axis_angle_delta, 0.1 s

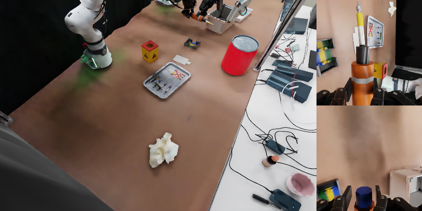R 388 81 198, 9 45 -89, 16 88 45, 45. L 454 76 198, -16 -88 -45, -8 -45 89, 37. Camera 841 -1129 868, -29 48 -83, 86 52 0

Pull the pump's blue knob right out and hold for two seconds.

right position: 0.0 -0.7 1.7; rotation: 0.86 -0.43 -0.27 0.2; gripper: 4.6
left position: -0.2 -0.1 0.0; rotation: 0.57 0.32 -0.76 0.2; gripper: 0.0
